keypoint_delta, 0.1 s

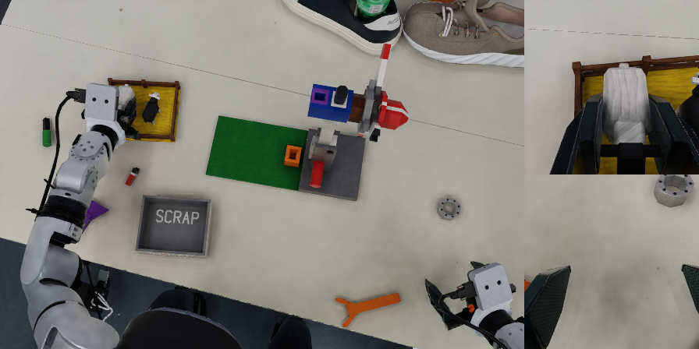R 311 909 104, -30 62 72, 94 5 35, 82. L -249 914 419, 15 50 85, 99 0 -17, 28. Camera 947, 0 96 29, 100 0 0

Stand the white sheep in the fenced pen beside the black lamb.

L500500500491500501508500499
